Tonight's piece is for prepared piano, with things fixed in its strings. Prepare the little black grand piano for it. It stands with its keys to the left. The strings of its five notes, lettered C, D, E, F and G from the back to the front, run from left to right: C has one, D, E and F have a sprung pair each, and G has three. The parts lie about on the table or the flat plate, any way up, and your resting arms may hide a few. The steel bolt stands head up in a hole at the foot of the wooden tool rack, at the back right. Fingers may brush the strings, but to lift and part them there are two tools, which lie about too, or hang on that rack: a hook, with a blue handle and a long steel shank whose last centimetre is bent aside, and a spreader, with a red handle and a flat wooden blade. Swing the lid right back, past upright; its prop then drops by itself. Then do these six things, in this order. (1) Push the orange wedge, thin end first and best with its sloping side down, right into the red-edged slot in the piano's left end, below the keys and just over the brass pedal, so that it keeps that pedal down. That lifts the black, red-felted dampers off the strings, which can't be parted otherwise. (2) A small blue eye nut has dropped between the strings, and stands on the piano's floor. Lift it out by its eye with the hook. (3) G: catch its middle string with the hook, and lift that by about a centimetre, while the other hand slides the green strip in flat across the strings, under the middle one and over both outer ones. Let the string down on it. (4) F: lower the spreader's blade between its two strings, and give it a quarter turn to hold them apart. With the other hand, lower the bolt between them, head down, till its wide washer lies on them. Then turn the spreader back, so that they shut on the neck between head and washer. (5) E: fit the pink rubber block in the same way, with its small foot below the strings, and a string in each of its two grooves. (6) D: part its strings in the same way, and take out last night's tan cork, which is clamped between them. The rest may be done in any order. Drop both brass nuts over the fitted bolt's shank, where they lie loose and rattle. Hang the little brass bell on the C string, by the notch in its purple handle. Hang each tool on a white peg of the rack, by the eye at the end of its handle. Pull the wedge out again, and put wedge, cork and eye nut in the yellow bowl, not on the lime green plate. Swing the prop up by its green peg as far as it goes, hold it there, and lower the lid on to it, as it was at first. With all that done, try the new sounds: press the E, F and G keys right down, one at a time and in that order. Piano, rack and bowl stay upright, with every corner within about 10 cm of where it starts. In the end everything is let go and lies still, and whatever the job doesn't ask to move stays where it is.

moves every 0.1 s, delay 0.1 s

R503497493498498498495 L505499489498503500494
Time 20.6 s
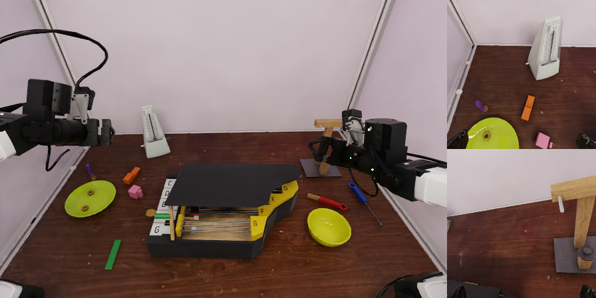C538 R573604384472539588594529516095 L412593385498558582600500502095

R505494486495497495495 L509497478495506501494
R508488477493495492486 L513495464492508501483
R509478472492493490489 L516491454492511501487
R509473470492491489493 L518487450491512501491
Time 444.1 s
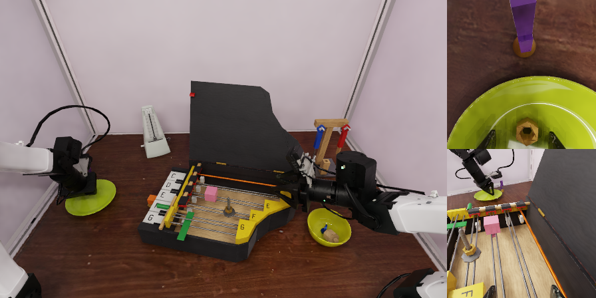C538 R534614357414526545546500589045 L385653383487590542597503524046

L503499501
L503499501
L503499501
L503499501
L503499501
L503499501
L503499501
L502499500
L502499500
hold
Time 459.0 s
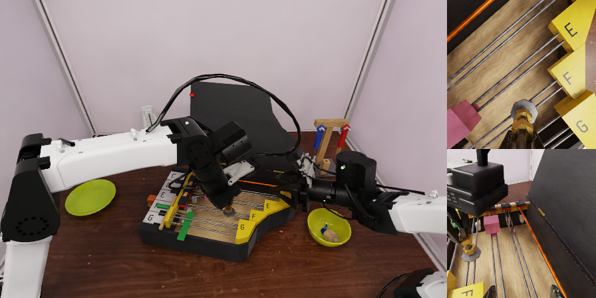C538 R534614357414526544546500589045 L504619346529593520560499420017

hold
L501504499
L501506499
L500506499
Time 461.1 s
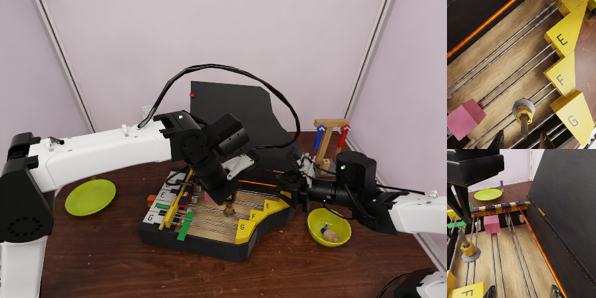C538 R534614357414526544546500589045 L504612347533592522560498420032

L464477503501491503500
L457493506501489505500
L452505513501486505500
L450514521502483505500
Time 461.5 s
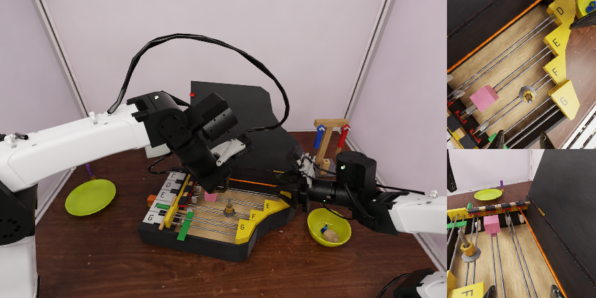C538 R534614357414526544546500589045 L496603346534590526564499423032

L450519524503482504500
L454516526505482501506
L458512527506482500506
L459510528507482499500
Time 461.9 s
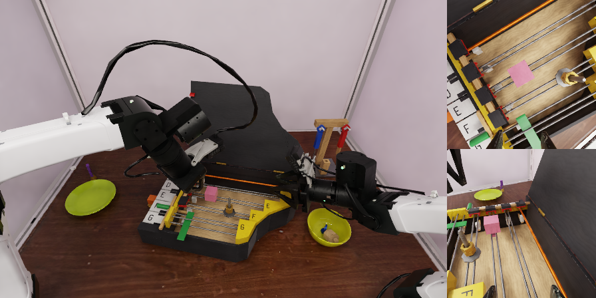C538 R534614357414526544546500589045 L481608350526591532574502433037

L459510529507482499500
L457513528507482499500
L456514528507482500500
L457513528507482499505
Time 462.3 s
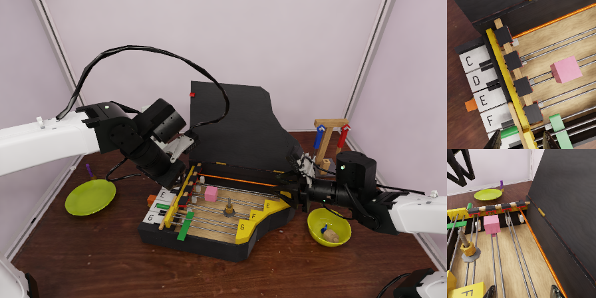C538 R534614357414526544546500589045 L467610357522589540584504446037

L457512528507482499505
L457513527506482500500
L456513527506482500500
L456513526506482500500
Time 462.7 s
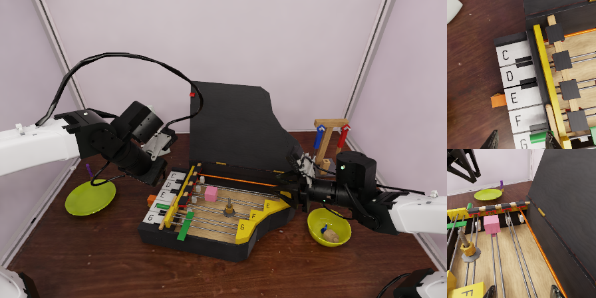C538 R534614357414526544546500589045 L454612363517586548591505459041

L455514526506482500500
L454514526506482500500
L455513526506483500500
L455513526506483501500
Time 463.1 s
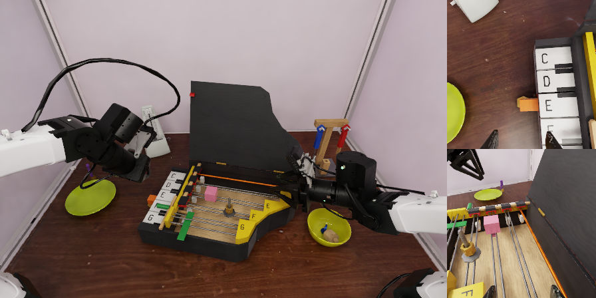C538 R534614357414526544546500589045 L439615370509583555597505477041

L455513525506483501506
L455513525506483501506
L454514524506483501500
L453513524506484501500
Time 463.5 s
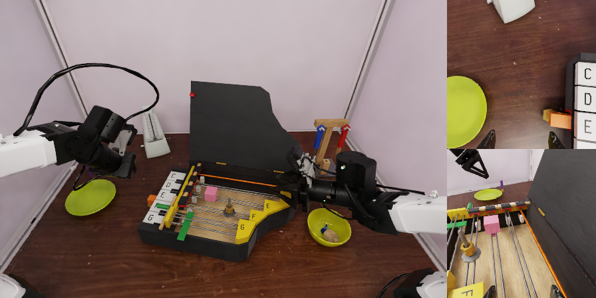C538 R534614357414526544546500589045 L427617375501580560599505491047

L453513524506484501500
L453512524506484500500
L453512524506484501500
L454513524506484501500
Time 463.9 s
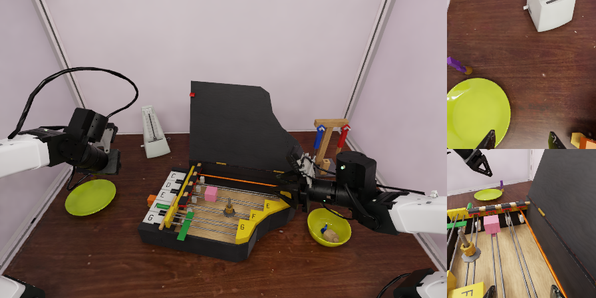C538 R534614357414526544546500589045 L414619381493577564600503507047

L454516523505485501500
L454519523504484501500
L453522523503484501500
L454523523502484501500
